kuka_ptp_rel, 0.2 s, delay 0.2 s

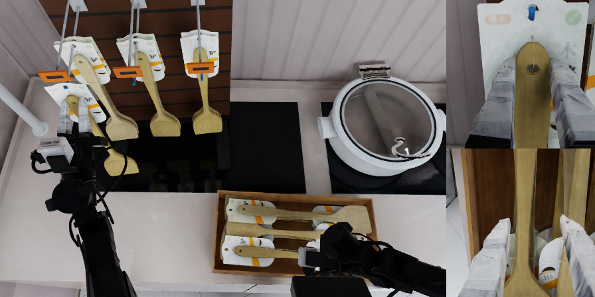R joints 55 92 -58 24 -1 -36, 196 -62 124, 21 42 -88, 98 -5 21, 41. L joints 27 87 -68 -50 -17 -13, 407 459 491, 91 12 39, 12 -99 1, 25. Camera 72 161 1042, 42 2 -91, 3 -100 0

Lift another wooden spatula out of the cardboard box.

R: PTP_REL {A1 -0.08, A2 -0.01, A3 -0.20, A4 0.24, A5 0.04, A6 -0.06}
R: GRIP(40.1)
L: PTP_REL {A1 -0.02, A2 -0.05, A3 0.08, A4 -0.06, A5 0.00, A6 0.00}
L: GRIP(0.0)
